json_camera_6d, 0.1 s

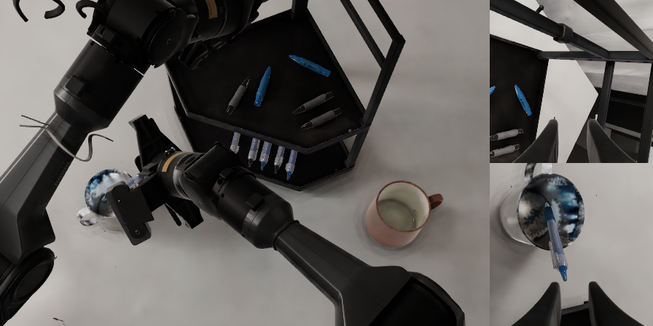R -136 10 896, -46 -4 89, -44 -86 -26, 22. L 10 -191 743, 48 -30 82, 53 -65 -54, 23. Camera 980, 0 -38 -92
{"right": {"position": [-0.136, 0.010, 0.896], "rotation": [-0.774, 0.511, -0.374, -0.439, -0.859, -0.265], "gripper": 0.022}, "left": {"position": [0.010, -0.191, 0.743], "rotation": [-0.704, -0.694, 0.153, 0.526, -0.654, -0.544], "gripper": 0.023}}

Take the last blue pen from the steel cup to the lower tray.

{"right": {"position": [-0.142, 0.018, 0.898], "rotation": [-0.719, 0.624, -0.305, -0.579, -0.781, -0.232], "gripper": 0.023}, "left": {"position": [0.002, -0.197, 0.731], "rotation": [-0.696, -0.708, 0.119, 0.537, -0.624, -0.568], "gripper": 0.023}}
